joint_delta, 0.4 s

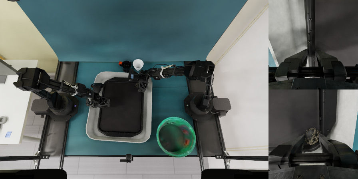R joints -24 20 21 11 32 -29, 166 -55 24, 4 31 -95, 100 -9 1, 30. L joints 2 -2 53 -1 32 -84, 7 210 21, -1 -12 -99, -5 -99 12, 16. Camera -310 -18 1065, 39 0 -92, 0 -100 0

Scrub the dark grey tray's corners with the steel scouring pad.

R617573379439544647470 L500503502498497500484
